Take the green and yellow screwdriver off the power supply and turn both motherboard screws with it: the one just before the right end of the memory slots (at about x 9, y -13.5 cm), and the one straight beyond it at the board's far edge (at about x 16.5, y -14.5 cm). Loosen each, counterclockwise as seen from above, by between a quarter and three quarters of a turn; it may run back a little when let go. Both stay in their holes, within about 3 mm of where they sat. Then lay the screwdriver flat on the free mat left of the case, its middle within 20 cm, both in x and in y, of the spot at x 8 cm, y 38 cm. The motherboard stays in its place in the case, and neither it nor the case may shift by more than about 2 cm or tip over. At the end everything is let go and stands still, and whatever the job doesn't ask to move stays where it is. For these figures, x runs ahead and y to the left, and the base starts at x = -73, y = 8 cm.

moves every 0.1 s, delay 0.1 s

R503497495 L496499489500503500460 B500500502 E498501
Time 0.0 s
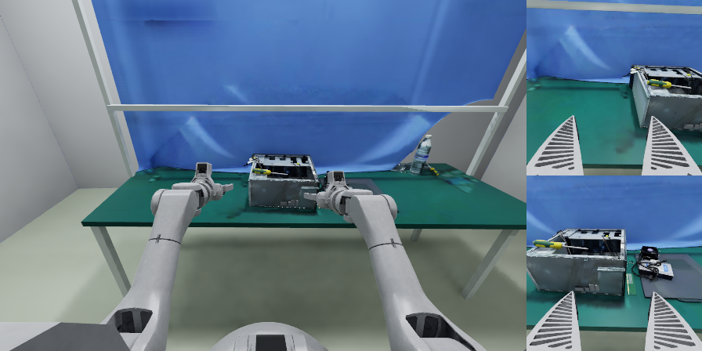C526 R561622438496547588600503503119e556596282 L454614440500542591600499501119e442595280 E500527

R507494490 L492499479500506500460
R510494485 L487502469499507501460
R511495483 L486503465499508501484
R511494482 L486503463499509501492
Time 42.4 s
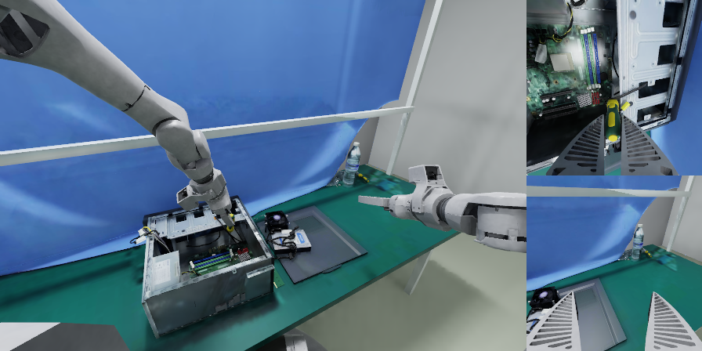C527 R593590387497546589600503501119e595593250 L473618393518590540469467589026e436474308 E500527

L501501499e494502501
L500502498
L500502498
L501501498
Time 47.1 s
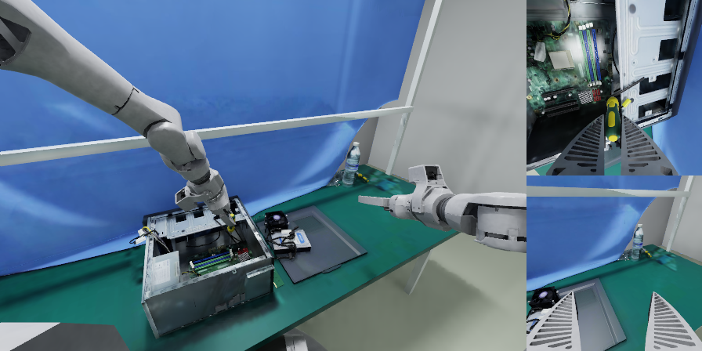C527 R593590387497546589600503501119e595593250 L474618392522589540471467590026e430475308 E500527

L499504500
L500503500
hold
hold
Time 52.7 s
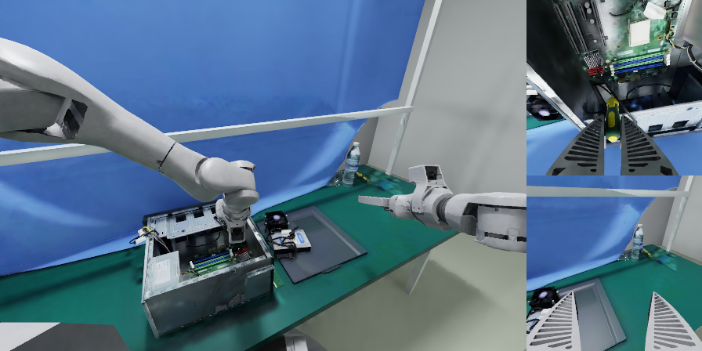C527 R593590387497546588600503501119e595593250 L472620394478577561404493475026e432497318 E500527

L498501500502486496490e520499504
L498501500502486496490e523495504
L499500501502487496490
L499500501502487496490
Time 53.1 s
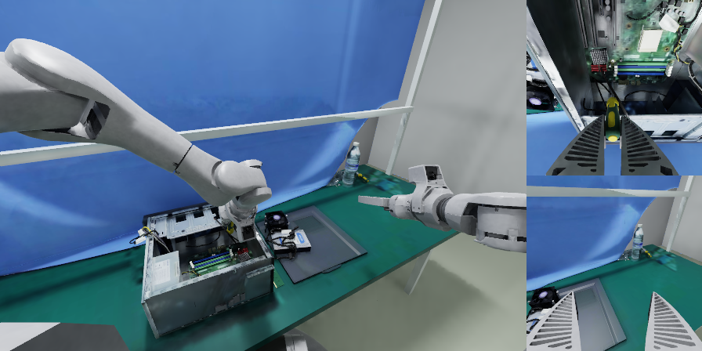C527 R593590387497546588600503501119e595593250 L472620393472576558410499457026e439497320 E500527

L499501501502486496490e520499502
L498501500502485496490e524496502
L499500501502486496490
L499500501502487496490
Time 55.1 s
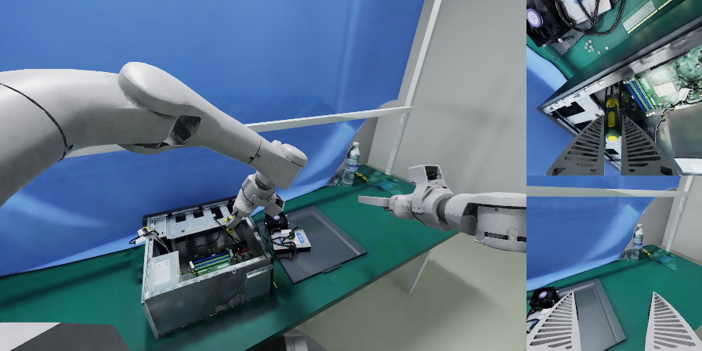C527 R593590387497546589600503501119e595593250 L471620393452582531480524405026e467503320 E500527

L498501499502488497490e514502497
L499501499502490497490e515500496
L499500500501494499490
hold
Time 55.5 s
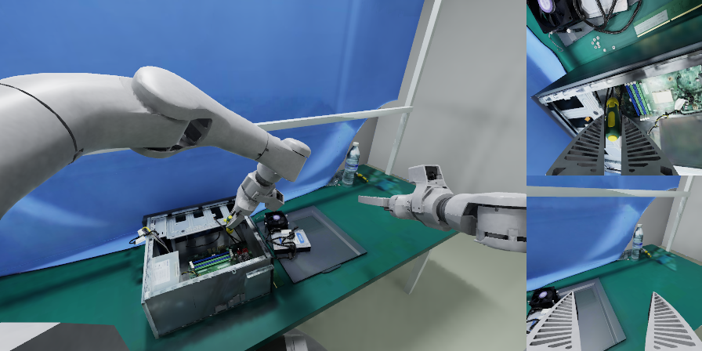C527 R593590387497546589600503501119e595593250 L471620393451583526496528404026e471504319 E500527

hold
hold
hold
hold
hold
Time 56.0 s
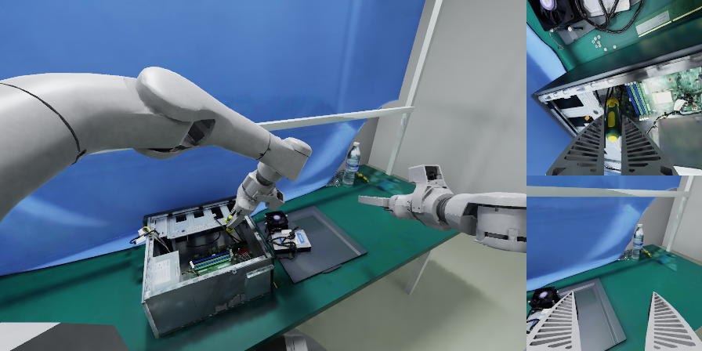C527 R593590387497546589600503501119e595593250 L471620393451583526496528404026e472504318 E500527

hold
L500499498
L500497498
L501494497
L501491497
L501482494500502500490
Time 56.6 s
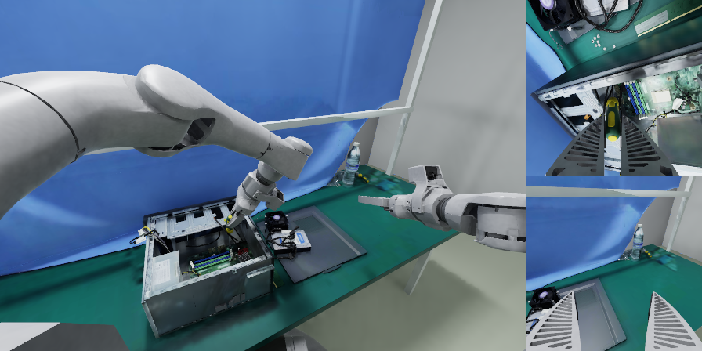C527 R593590387497546589600503501119e595593250 L471618392451583526496527404026e472501318 E500527

L502474492500504500490e495468494
L508458489500509503490e501455486
L516444489501515506490
L522445487499518508490
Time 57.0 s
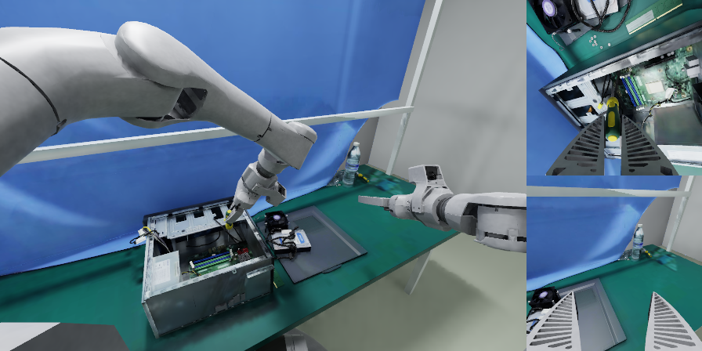C527 R593590387497547588600503501119e595593250 L473605386451582530485526405026e472489313 E500527

L523450487497519508490
L519454492498520508490
L515455495499520508490e507459468
L508460495498519508490e503461469
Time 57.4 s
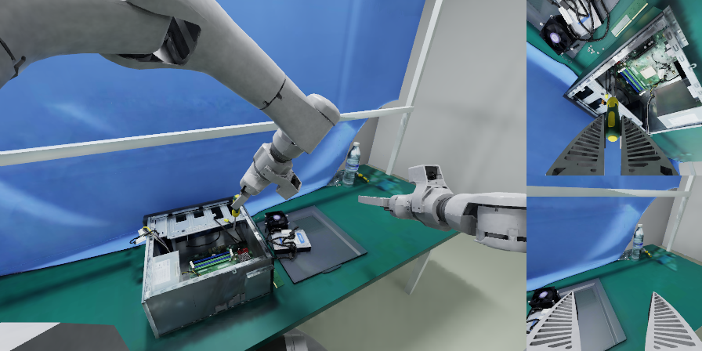C527 R593590387497547588600503501119e595593250 L480588381451578539458518411026e474473304 E500527

L505462497498520508490
L498469496497519508490
L492473495496519508490
L487479494496518509490
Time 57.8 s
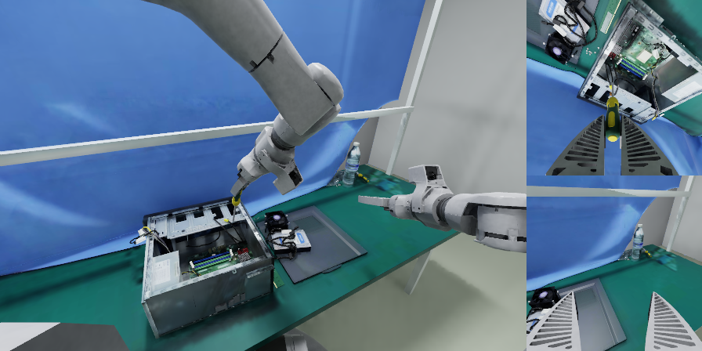C527 R593590387497547588600503501119e595593250 L480577379454575548435508425026e472461294 E500527

L484482493496518510490e489476475
L482487492495518510490e490478475
L481488493495518510490
L478491492494517510490
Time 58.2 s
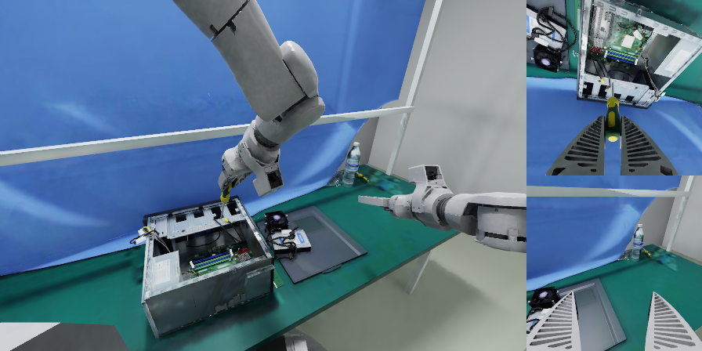C527 R593590387497547588600503501119e595593250 L472573376456572553419493442026e467453285 E500527

L477494491494516510490
L475496490493516511490
L474498489493516511490
L473499489492516511490
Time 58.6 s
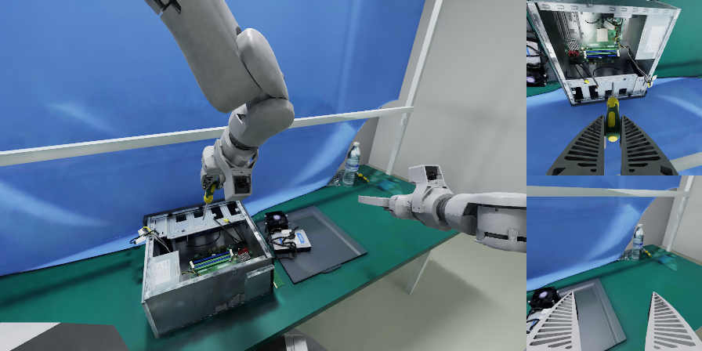C527 R593590387497547588600503501119e595593250 L461572372457571555411475463026e461448279 E500527

L472500489492516511490
L471501488491515510490
L473502488491514510490
L483501493495509506490
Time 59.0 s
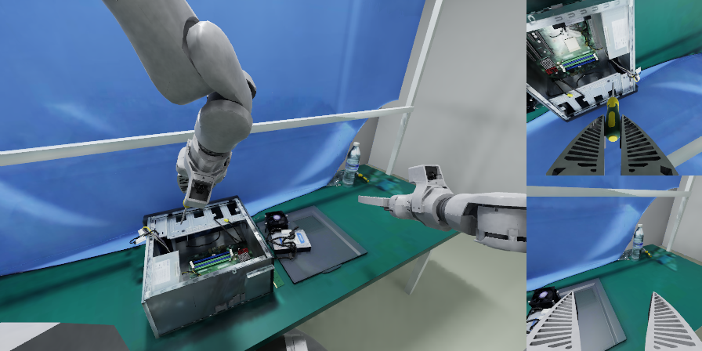C527 R593590387497547588600503501119e595593250 L449573368458572555410458485026e456445275 E500527

L486501494496507505490
L486501495495508505490
L487501495495508505490
L489500496496506504490
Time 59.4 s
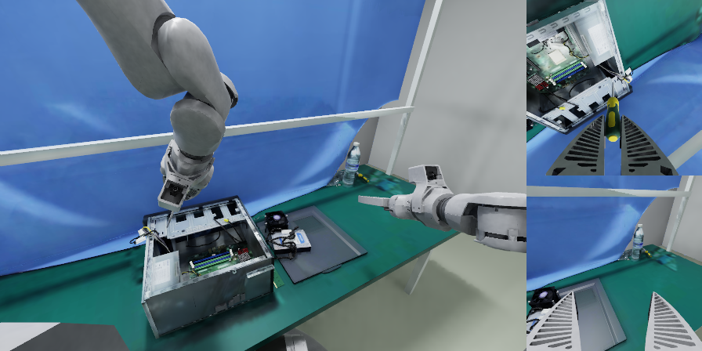C527 R593590387497547588600503501119e595593250 L444574366458572555412453495026e454444273 E500527

L492500496497505504490
L494500497498504503490
L494501498498503502490e492500501
L494500498498503502490e491500501
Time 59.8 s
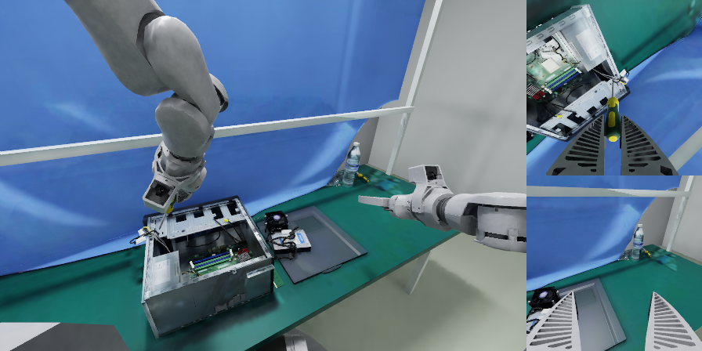C527 R593590387497547588600503501119e595593250 L440575364458573554414449503026e453443272 E500527

L494501498498503502490
L494501498498504503490
L497500499498503502490
hold
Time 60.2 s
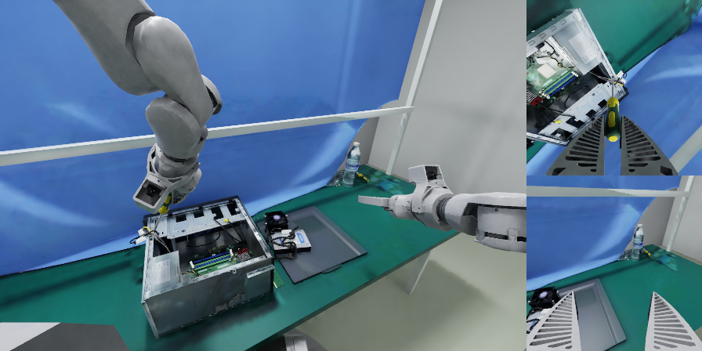C527 R593590387497547588600503501119e595593250 L438575363458573553416446507026e451443272 E500527

L500498501
L501498501
L501498501
hold
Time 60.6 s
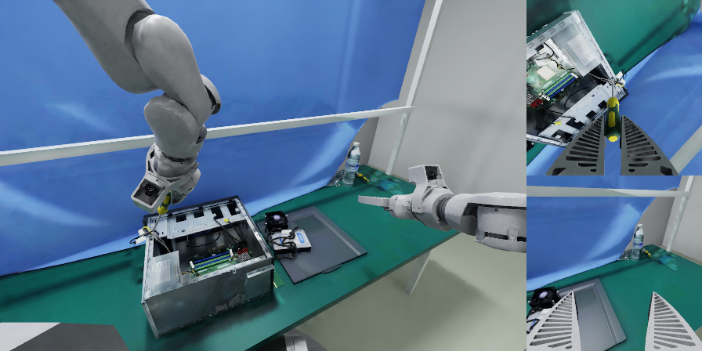C527 R593590387497547588600503501119e595593250 L438575363458573553416446507026e451443271 E500527

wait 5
L514499505500503498490
L527497509499506495490
L533495513499507494490
L534494514500508494490
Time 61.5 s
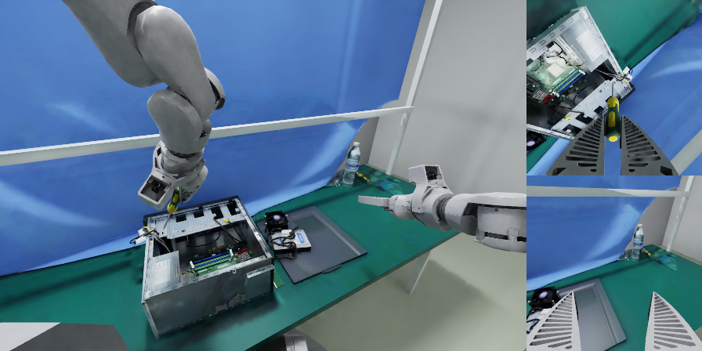C527 R593590387497547588600503501119e595593250 L447574366466576555414451514026e450443271 E500527

L535495514500508494490
L522497508499505496490
L522498509499505497490
L530499511499508496490
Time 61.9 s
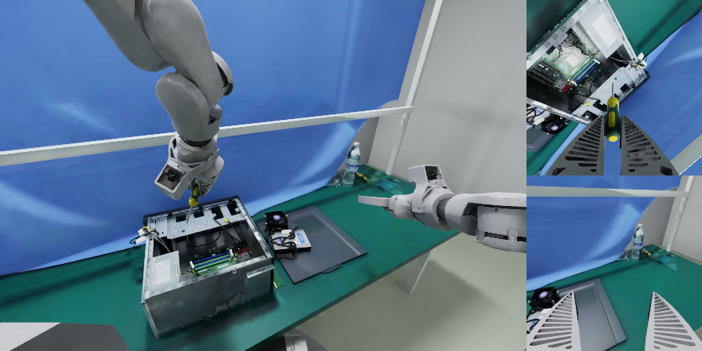C527 R593590387497547588600503501119e595593250 L458572370476578558413456523026e448443271 E500527

L535499513499509494490e491504509
L522500509499505496490e491503508
L522503509499506496490
L529505512499510496490
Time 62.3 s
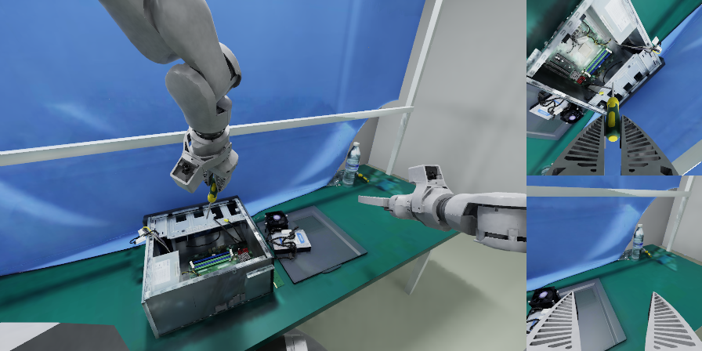C527 R593590387497547588600503501119e595593250 L470572374487580559414461533026e446444274 E500527

L533506514499512495490
L530514514498514497490
L527521514496516498490
L517519509497511498490
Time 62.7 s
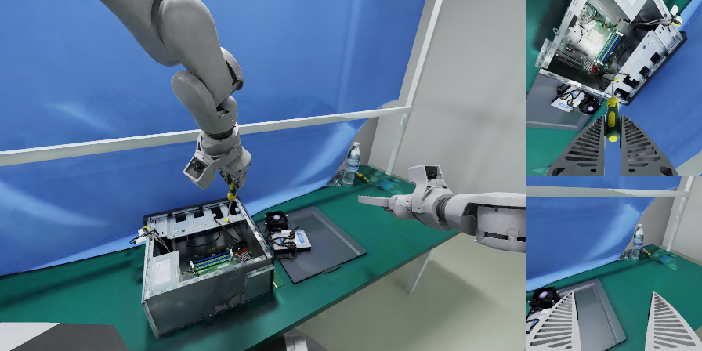C527 R593590387497547588600503501119e595593250 L483576380503581558421466552026e445447279 E500527

L506524508497510500490
L504532510496514501490
L502526507496510501490
L494527505497510502490
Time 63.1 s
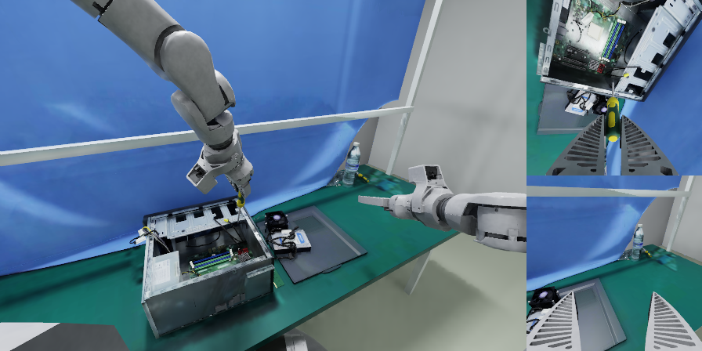C527 R593590387497547588600503501119e595593250 L486584383511583554430468564026e443451286 E500527

L489531507497514503490
L492527505497511502490
L488524506499512502490e483516516
L481525508501516504490e476518516
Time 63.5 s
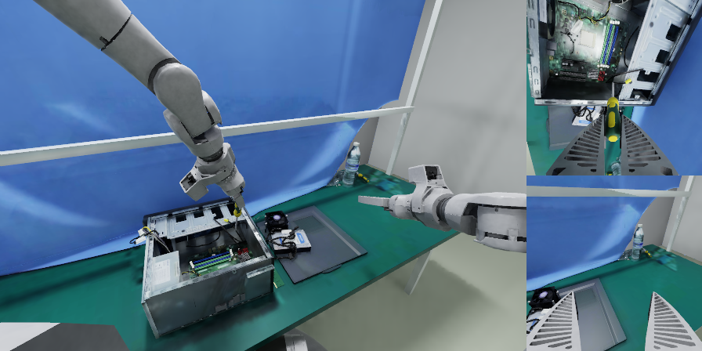C527 R593590387497547588600503501119e595593250 L481595385517586549447466578026e440457293 E500527

L482526507499517504490
L490523506498517504490
L496523509497517504490
L500525509496517504490e496522520
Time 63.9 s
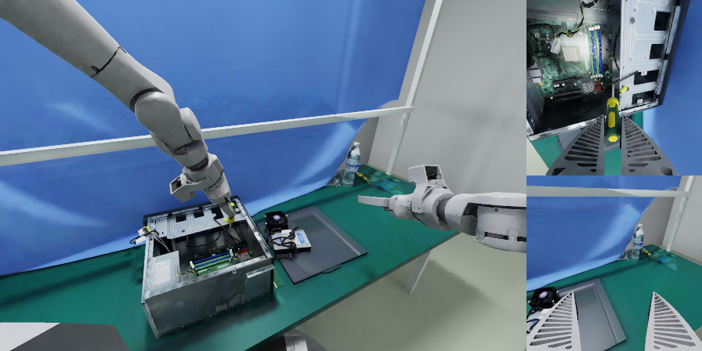C527 R593591387497547588600503501119e595593250 L475605387522588542471465589026e435463299 E500527

L501517506497510503490e492518515
L497516505498506501490
L496516506498506501490
L498515507498506501490
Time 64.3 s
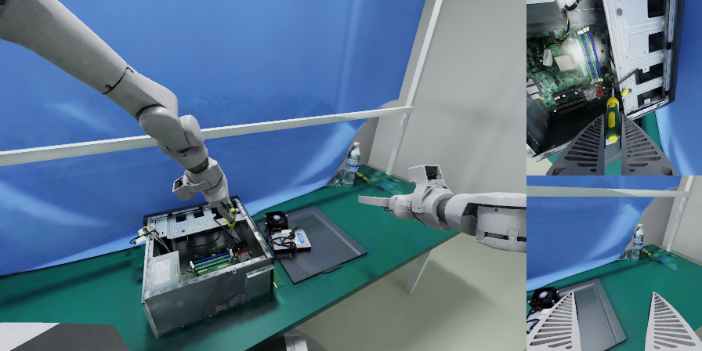C527 R593591387497547588600503501119e595593250 L475610389524590536484467593026e434468304 E500527

L500510505499504501490
L500508504e492511506
L500508504e489511505
L496509504
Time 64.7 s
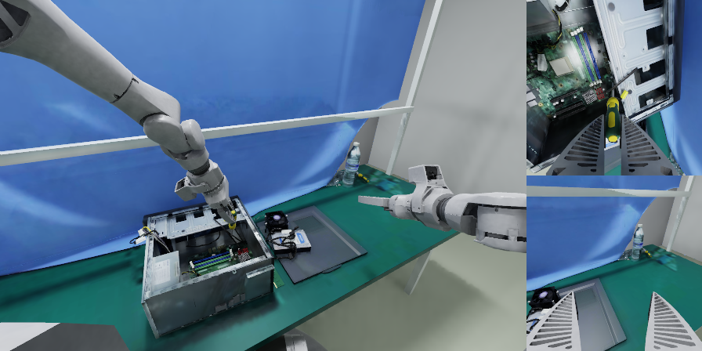C527 R593591387497547588600503501119e595593250 L475614391525591534489468594026e434472306 E500527

L497508503
L499507503
L500507504
L501505503
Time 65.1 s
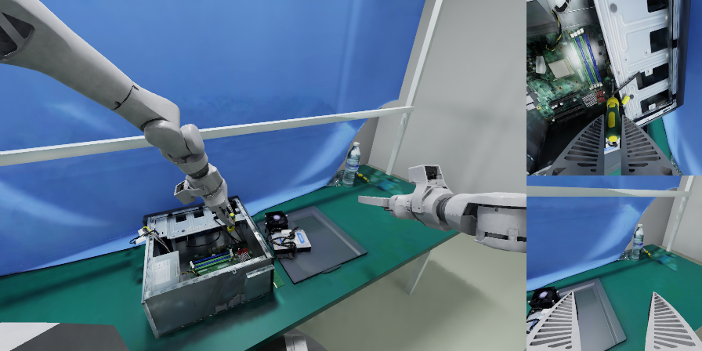C527 R593591387497547588600503501119e595593250 L474617391524591533488468594026e432475308 E500527

L502502502e494505502
L502500502e494504501
L499502500
L499502500
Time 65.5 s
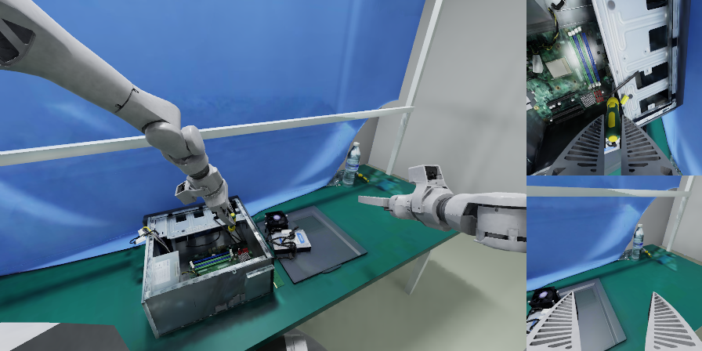C527 R593591387497547588600503501119e595593250 L474617392525591534489468594026e431476308 E500527

hold
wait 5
L499502500
L498503500
L498504499
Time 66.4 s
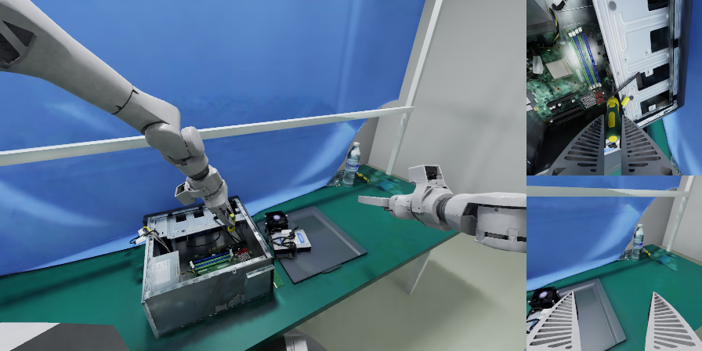C527 R593591387497547588600503501119e595593250 L474618392525591534488468594026e431477308 E500527

L500503499
L501502499
hold
hold
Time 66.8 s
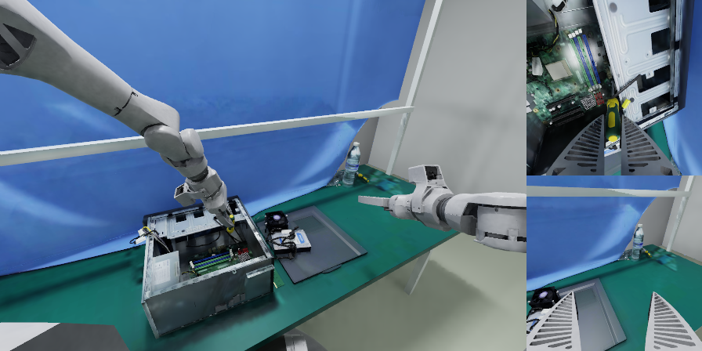C527 R593591387497547588600503501119e595593250 L474619392525591534488468594026e430477309 E500527

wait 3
L501502499
L501502499
L501502499
L501503499
L500503499
L500503499
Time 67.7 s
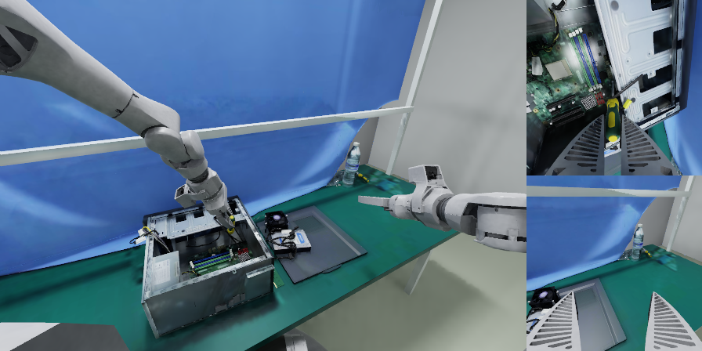C527 R593591387497547588600503501119e595593250 L474620392525591534488468594026e430478309 E500527

L499504499
L499504499e494505501
L499503499e494504501
L498502498
